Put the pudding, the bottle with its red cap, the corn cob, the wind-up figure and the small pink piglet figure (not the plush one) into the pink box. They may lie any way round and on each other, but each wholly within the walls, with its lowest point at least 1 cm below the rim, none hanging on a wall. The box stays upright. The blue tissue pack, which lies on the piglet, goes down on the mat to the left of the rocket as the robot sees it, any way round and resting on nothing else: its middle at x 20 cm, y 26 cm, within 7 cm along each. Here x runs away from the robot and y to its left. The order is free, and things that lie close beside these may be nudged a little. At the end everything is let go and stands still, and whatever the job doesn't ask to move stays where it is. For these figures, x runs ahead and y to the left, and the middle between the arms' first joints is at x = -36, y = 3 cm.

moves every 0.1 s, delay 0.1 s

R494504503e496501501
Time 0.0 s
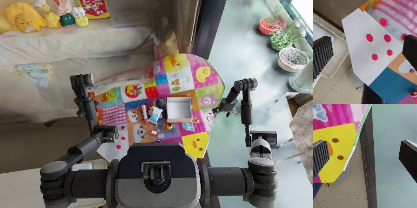C560 R594795389499600496600501500075e619763338 L383781391494600494573508568074e406757348

R477517512499502502500e485504503
R454532521498503504500e469507505
R432546525498503504500e455509507
R414556523498502503500e444508507
R403561517498500502500e437505506
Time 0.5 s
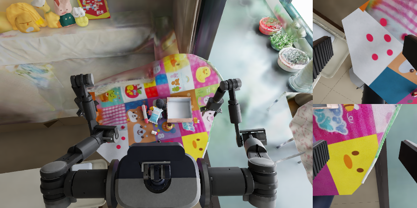C560 R573811399495600494600505493075e605765340 L383781391494600494573508568074e406757348

R397560509499498500500e434501504
R400556501500497498500e435497502
R408548496503495497500e439494500
R423537492504495497500e450493497
R442526491503495497500e461493497
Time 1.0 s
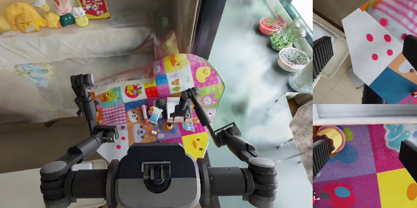C560 R525839402498600497600502496075e576765341 L383781391494600494573508568074e406757348

R465515494502496498500e476495498
R485505497e491498499
R497501500
R501501501
R502501501
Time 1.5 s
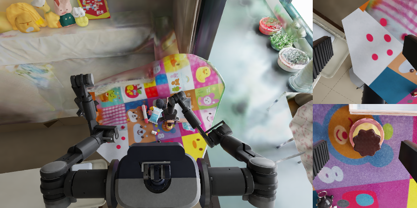C560 R512844400500600499600500501075e565763340 L383781391494600494573508568074e406757348

R502501501
R501502500
R502507501501500500478
R502512501501500500478
R503515500500500499484
R502511500
R501508500
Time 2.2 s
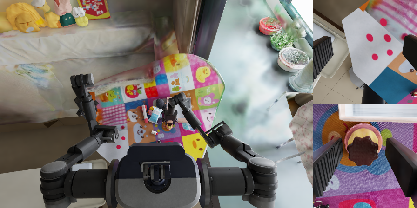C560 R513849401500600500600500500050e566764339 L383781391494600494573508568074e406757348

R500508500
R500508500e505498503
R500509499e506498504
R503505501501500500460
R502501501500500500460
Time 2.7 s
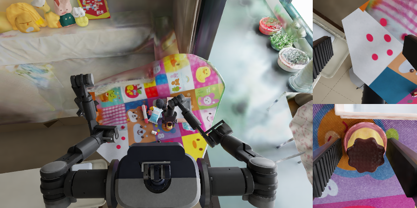C560 R513853401500600500600500500045e566763340 L383781391494600494573508568074e406757348

R501500500500500500460
R500499500500500500462
R500500500500500500462
R500500501500500500462
R500494500
R500487500
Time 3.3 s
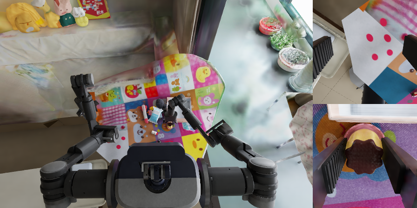C560 R513852401500600500600500500038e567763340 L383781391494600494573508568074e406757348

R500485500e507496506
R500486501e508495507
R502486503
R501485502
R500485501
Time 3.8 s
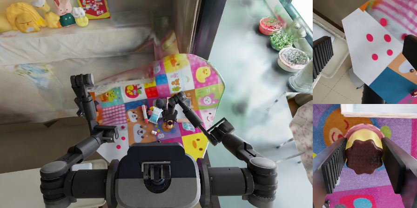C560 R513845401500600500600500500038e569762342 L383781391494600494573508568074e406757348

R500487501
R500487501
R500486501
R500485501
R500485501
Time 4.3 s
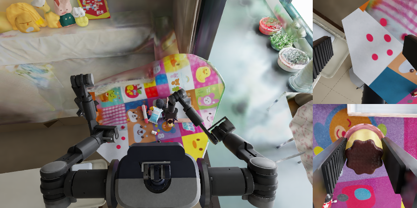C560 R513838401500600500600500500038e570760344 L383781391494600494573508568074e406757348

R500486501
R499485501e505493508
R499485501e505492508
R502487503
R501493502
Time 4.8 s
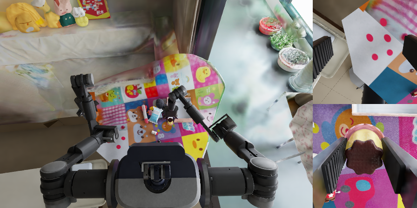C560 R513831401500600500600500500038e571758346 L383781391494600494573508568074e406757348

R500498501
hold
hold
R529503522500508499490e513496506
R585505560500522500490e538487517
R602503566500526500490e545484519
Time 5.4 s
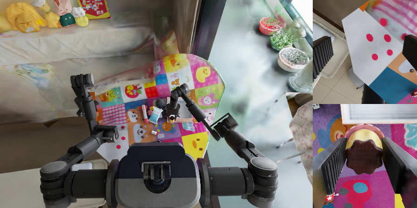C560 R522831408500600500600500492038e574757348 L383781391494600494573508568074e406757348

R557499533500514499490e524490510
R515499509500503500490
hold
hold
hold
